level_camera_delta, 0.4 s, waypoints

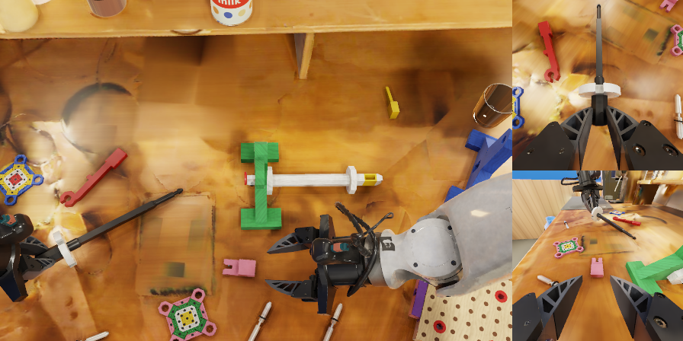R 37 745 171, -85 52 7, 8 0 100, 45. L -339 745 186, 31 93 20, 55 0 -84, 24. Camera 784, 0 91 42, 100 0 0

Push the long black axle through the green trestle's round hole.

R500500500500500500501 L501470499500500500476
